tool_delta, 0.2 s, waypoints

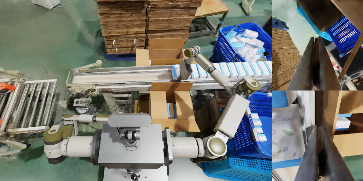R 330 1014 705, -17 98 -13, 1 -13 -99, 0. L 118 1143 342, 80 59 -15, 51 -52 68, 0. Camera 1091, -2 86 52, 100 2 0

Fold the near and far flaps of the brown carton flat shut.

R501504509500500499500 L496509494500500500500
